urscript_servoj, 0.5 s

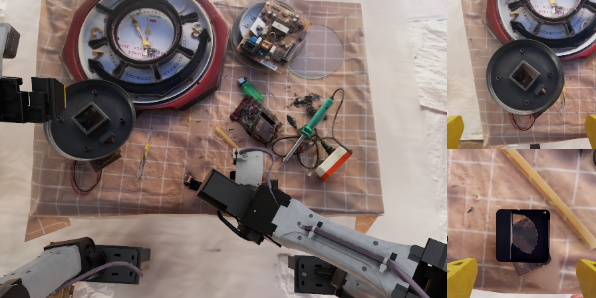R joints 63 86 49 -41 20 57, 180 -52 65, 39 3 -92, 7 -100 0, 75. L joints 12 77 99 -84 7 12, 274 319 320, 48 -1 -88, -2 -100 0, 94. Camera 61 -11 814, 26 1 -96, 5 -100 0
servoj([1.0925, 1.4996, 0.8555, -0.7088, 0.3491, 0.9882]) # right
rq_move(52) # right
servoj([0.2139, 1.3397, 1.7225, -1.4690, 0.1170, 0.2090]) # left
rq_move(0) # left

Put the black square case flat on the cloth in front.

servoj([1.0872, 1.5038, 0.8546, -0.7024, 0.3675, 0.9858]) # right
rq_move(54) # right
